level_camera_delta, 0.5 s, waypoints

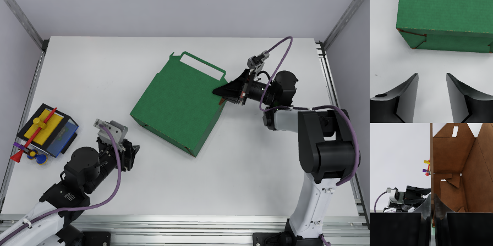R 106 705 434, -93 4 37, 9 99 14, 3. L -160 742 267, 45 38 81, 88 -3 -47, 38. Camera 860, 0 91 42, 100 0 0

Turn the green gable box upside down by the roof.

R490468496519505487497 L420467524477453496505
